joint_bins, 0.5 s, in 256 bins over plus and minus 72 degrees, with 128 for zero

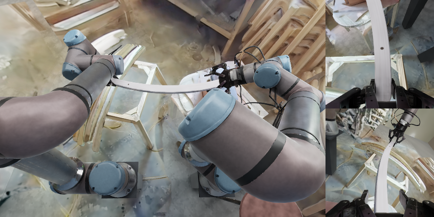R joints 46 -96 124 -86 -49 17, 414 -196 296, 17 75 -64, 91 12 39, 68. L joints 89 -80 116 -123 -106 -72, 484 275 212, -4 -27 -96, -95 31 -5, 35. Camera -34 14 1018, 41 1 -91, -1 -100 -1

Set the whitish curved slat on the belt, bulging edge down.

149 128 128 116 125 164 197 142 129 126 131 131 141 0
